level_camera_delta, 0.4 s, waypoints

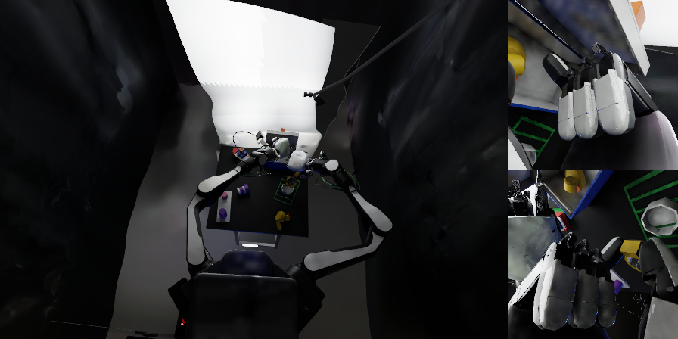R 212 1130 645, -21 95 -21, 80 5 -60, 16, tips 40 92 66, 43 51 71, 23 74 5, 38 72 -10, 49 71 -26. L 96 1162 800, -13 97 22, 90 2 43, 28, tips 34 -100 74, 34 -45 76, 17 -76 7, 31 -76 -4, 42 -80 -24. Camera 1272, 0 86 51, 100 0 0

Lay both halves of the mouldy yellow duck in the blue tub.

R480480610546456477484t500500500i500500500 L405455510501500501507t500500500i500499500
